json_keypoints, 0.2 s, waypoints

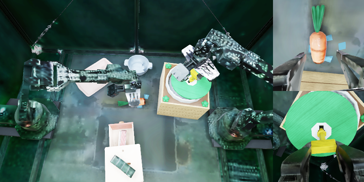R 139 -236 286, -2 -3 -100, 80 60 -3, 43. L 117 -2 74, 1 1 -100, 99 17 1, 59. Camera -232 -27 927, 41 2 -91, 5 -100 1
{"right": {"points": [140.8, -233.0, 406.1, 113.8, -255.3, 287.2, 163.6, -217.6, 285.2]}, "left": {"points": [116.2, -2.7, 194.0, 155.8, 4.5, 74.3, 78.2, -8.7, 73.7]}}

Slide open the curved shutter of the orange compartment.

{"right": {"points": [96.9, -234.9, 432.1, 88.9, -243.1, 312.2, 103.5, -229.4, 312.0]}, "left": {"points": [116.3, -2.7, 194.0, 156.5, 4.6, 74.3, 77.8, -8.8, 73.7]}}
